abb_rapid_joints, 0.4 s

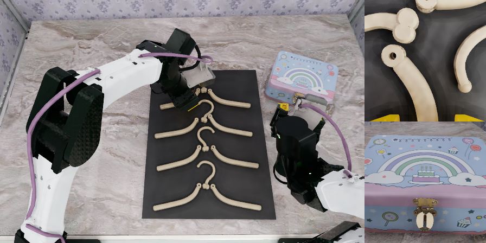R joints 27 78 15 35 46 20, 320 -276 105, 87 -37 -32, -38 -92 2, 53. L joints -33 133 103 -43 12 29, 414 -3 21, 13 -33 -93, -90 -43 3, 31. Camera 1 -1 704, 44 2 -90, 0 -100 -2
T_ROB_R: MoveAbsJ [27.2,77.8,15.3,35.1,46.3,19.6], vmax, fine, tool0;
T_ROB_R: g_MoveTo 53.4;
T_ROB_L: MoveAbsJ [-32.5,132.6,103.4,-42.5,12.3,29.4], vmax, fine, tool0;
T_ROB_L: g_MoveTo 31.0;

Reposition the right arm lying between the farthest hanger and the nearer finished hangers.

T_ROB_L: MoveAbsJ [-35.2,118.3,103.1,-51.2,11.8,32.9], vmax, fine, tool0;
T_ROB_L: g_MoveTo 31.7;
